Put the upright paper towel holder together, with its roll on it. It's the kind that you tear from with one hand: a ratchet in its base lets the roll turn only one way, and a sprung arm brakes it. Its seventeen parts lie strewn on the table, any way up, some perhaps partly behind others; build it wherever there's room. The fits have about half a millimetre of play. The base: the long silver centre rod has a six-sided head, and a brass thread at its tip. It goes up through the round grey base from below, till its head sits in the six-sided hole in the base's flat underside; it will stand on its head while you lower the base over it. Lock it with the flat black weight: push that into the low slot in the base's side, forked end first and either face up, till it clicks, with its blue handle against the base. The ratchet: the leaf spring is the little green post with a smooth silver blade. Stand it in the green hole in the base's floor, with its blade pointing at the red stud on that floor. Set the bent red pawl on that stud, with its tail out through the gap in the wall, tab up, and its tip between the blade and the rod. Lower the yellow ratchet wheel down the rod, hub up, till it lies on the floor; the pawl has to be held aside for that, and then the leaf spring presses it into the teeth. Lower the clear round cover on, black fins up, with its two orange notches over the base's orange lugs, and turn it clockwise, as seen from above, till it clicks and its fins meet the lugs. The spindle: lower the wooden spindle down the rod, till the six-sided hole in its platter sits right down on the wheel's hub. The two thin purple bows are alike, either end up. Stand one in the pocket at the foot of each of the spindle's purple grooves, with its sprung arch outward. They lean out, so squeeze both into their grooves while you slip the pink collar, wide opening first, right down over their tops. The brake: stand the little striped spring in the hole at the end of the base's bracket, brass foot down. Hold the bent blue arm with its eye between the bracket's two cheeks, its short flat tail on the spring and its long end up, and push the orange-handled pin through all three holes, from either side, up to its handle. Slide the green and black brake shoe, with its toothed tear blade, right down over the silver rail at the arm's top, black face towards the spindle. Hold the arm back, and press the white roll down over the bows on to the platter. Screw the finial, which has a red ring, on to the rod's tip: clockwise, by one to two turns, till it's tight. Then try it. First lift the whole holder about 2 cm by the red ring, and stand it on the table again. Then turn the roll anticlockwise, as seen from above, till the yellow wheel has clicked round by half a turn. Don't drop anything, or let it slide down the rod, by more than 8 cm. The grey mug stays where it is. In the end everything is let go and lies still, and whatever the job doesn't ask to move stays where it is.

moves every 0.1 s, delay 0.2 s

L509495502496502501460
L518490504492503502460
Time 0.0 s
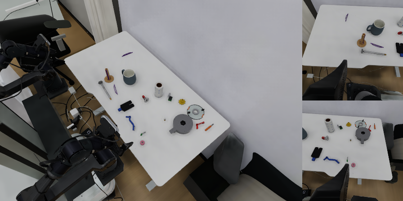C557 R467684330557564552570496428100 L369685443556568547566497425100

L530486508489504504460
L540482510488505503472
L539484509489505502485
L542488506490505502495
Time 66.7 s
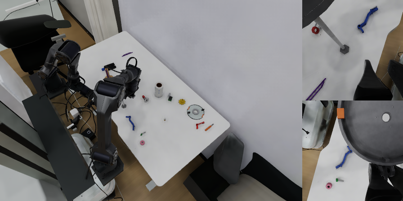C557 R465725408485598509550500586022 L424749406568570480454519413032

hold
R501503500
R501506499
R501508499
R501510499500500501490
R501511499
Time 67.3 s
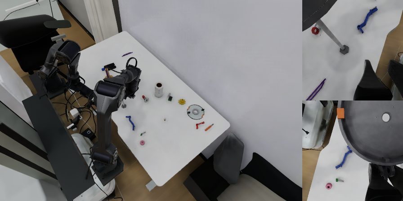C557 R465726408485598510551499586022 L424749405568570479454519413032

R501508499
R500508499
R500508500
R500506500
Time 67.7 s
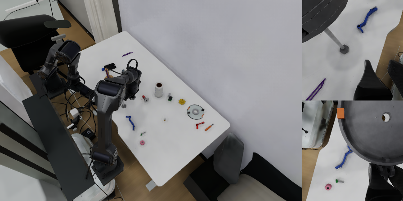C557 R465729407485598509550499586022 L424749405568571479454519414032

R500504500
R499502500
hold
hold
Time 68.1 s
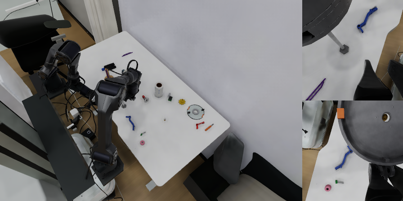C557 R465730407485598510550499586022 L424749405568571479454519414032

hold
hold
hold
hold
hold
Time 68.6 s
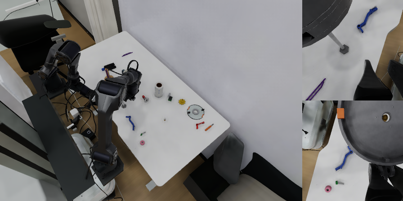C557 R465730407484598510550500586022 L424749405568571479454519414032

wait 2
R500500500500501500490
R500501500501502501490
R500502500
R500502501
R500502501
R500503501
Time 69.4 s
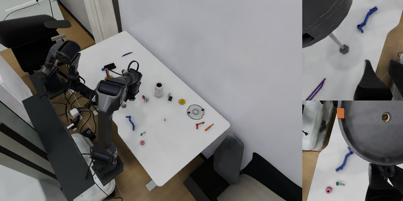C557 R465731407483598510552500585022 L424749405568571479454519414032

R500503501
R500504500
R500503500
R500503500
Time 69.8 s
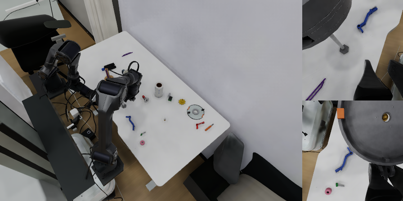C557 R465732407483598511552500585022 L424749405568571479454519414032

R500504501
R500504501
R500503501
R500502501
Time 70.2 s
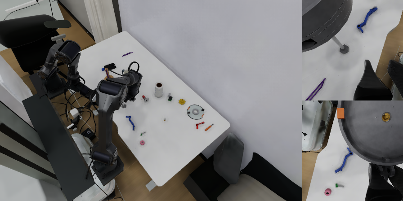C557 R465733407483598511552500585022 L424749405568571479454519414032

hold
hold
hold
hold
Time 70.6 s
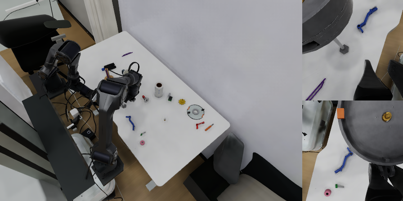C557 R465734408483598511552500585022 L424749405568571479454519414032

R500507500
R500515500
R500526500
R499534500
R499538500
R499538501
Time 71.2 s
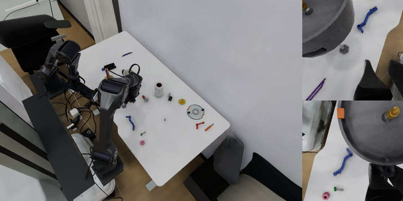C557 R465741408483598511552500585022 L424749405568571479454519414032

R499538501
R499538501
R499537501
R499534501
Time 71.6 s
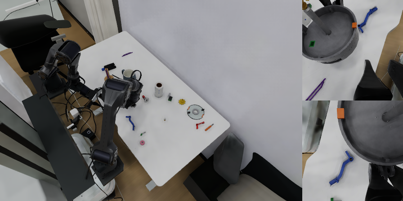C557 R465753408483598511552500585022 L424749405568571479454519414032

R499525501
R500520502
R500515504
R500513504
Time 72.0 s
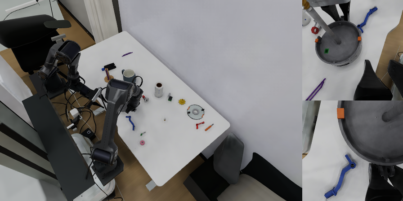C557 R464764407483598510553500585022 L424749405568571479454519414032

R500511504
R500509504
R500508504
R500507504
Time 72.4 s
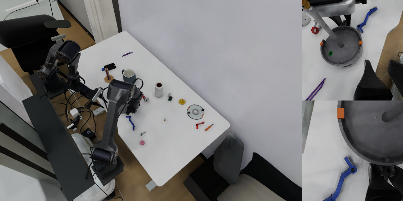C557 R464768407483598510553500585022 L424749405568571479454519414032

R500504503
R500504503
R500504503
R500503503
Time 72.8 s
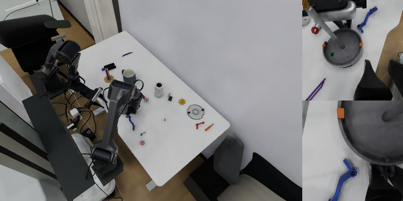C557 R464770407483598511552500585022 L424749405568571479454519414032

R500503502
R500503502
R500503501
R500503501
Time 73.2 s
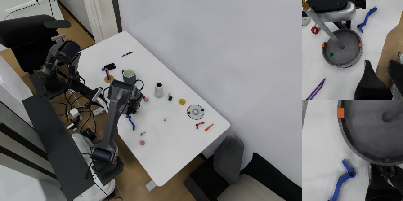C557 R464770408483598511552499585022 L424749405568571479454519414032

R500503501
R500503501
R500502500
R499503499
R499502499
R499502499 L500500515499494501507
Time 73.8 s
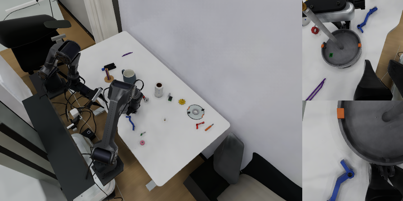C557 R464770408483598511552499585022 L424749405568571479454519414032

R500502499 L501501529498489502507
R500502499 L499501550497482504500
R500502499 L497500563496477505500
R500502499 L490499569495474505500
R500502499 L485498570494473505500
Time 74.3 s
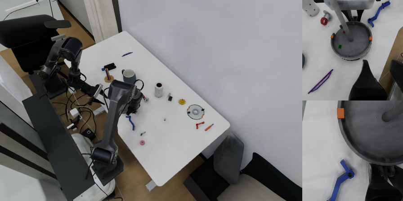C557 R464770408483598511552499585022 L423750418568573489467517407039

R500502499 L477498568493472504500
R499502499 L472498566492471504500
R499502499 L465497562492470503500
R500502499 L461496560492469502500
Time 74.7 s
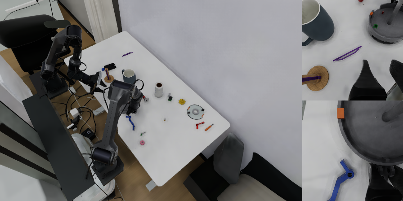C557 R464770408483598511552499585022 L417750441565576505498509400039

R500502499 L461500558492472501500
R500502499 L465504557493474501500
R499502499 L474511559495480500500
R499502499 L482516564497485499500
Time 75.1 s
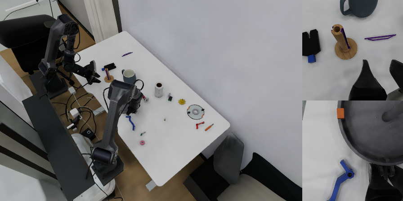C557 R464770408483598512552499585022 L404750461559578520532501405039

R499502499 L482520566499488499500
R500502498 L477523564499490500500
R500502499 L475521553499492501500
R500502499 L476518543500494502500
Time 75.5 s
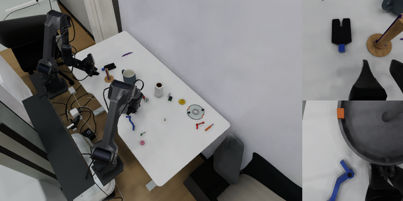C557 R464770408483598512552499585022 L398755482557577529546499411039

R499502499 L484511525500496502500
R499502499 L491506512
R500502498 L496503505
R500502499 L498502503
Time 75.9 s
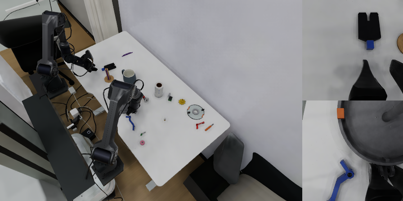C557 R464770408483598512552499585022 L393759492555577532551500414039

R500502499 L498502503
R499502499 L498502502
R499502498 L498502502
R500502498 L499501502
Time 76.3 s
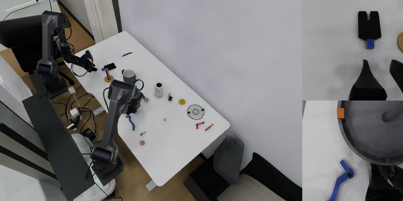C557 R464770408483598512552499585022 L392759492554578531551500414039

R500502498
R499502499
R499502499
R499502498
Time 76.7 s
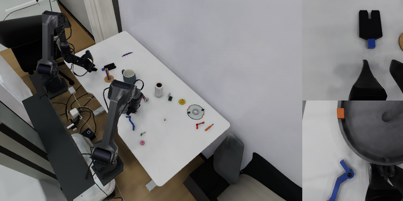C557 R464770408483598512552499585022 L392759492554578531551499414039

R500502498 L506503503
R500502498 L512507505
R500502498 L518511508499501500500
R499502498 L520513509
R499502499 L517512508
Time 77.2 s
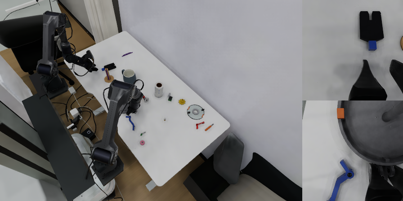C557 R464770408483598512552499585022 L395761494554578531550499414039

R499502499 L513511506
R500502498 L510510505
R500502498 L509509505
R500502498 L508508504
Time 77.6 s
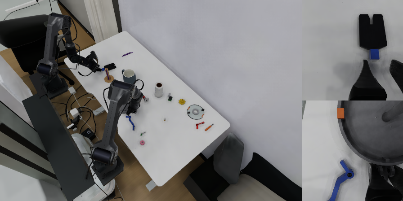C557 R464770408483598512552499585022 L399765496554578530550499413039

R499502498 L506506503
R499502499 L505506502
R499502499 L505506503
R500502498 L506506503
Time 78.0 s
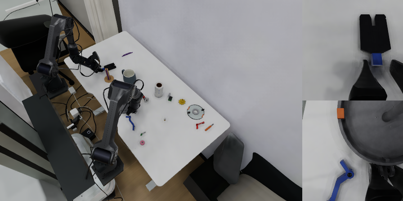C557 R464770408483598512552499585022 L401767497554579530550499413039

R500502498 L504504502
R500502498 L503502501
R499502499
R499502499
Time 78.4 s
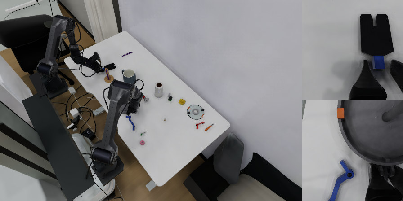C557 R464770408483598512552499585022 L402769498554579530550498413039

R499502498
R500502498
R500502498
R500502498
R499502498 L500500500500500500461
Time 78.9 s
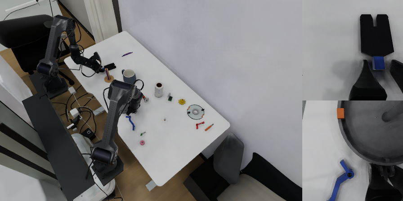C557 R464770408483598512552499585022 L403769498554579530550499413039

R499502498 L500500500500500500461
R499502499 L500500500500500500475
R500502498 L500500500500500500485
R500502498 L500500500500500500484
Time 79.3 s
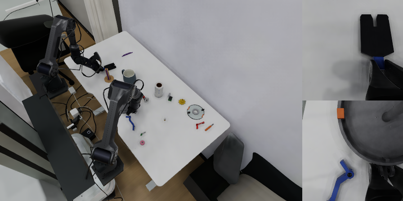C557 R464770408483598512552499585022 L403769498554579530550499414016

R500502498 L500500500500500500484
R499502499
R499502498
R500502499
R500502498
R499502498
R499502498
R499502498
R500502498
R500502499 L499492500
R499502498 L498484501
R499502498 L499468507503500500490
R499502498 L501453515507500500490
R500502498 L503437525513501499490
R500502499 L503429532516500499490
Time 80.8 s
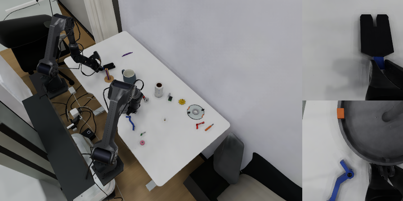C557 R464770408483598512552499585022 L401764499551581530551500414016

R499502498 L501425532518500499490
R499502498 L499424530519499500490
R500502498 L498424524519500500490
R500502498 L497424519519500500490
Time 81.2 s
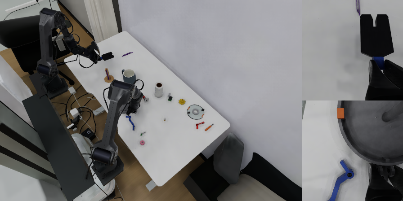C557 R464770408483598512552499585022 L401744508549576543551515415016

R499502498 L503435507517505501490
R500502498 L510447495516511503490
R499502498 L524469475514523505490
R499502499 L534486460513532507490
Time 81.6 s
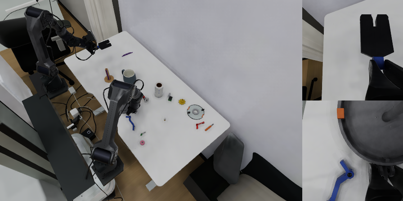C557 R464770408483598512552499585022 L400725512547571553549529418016

R500502498 L539497448512538507490
R500502498 L541499442512541505490
R500502499 L539497439512541502490
R499502498 L537496437512541501490
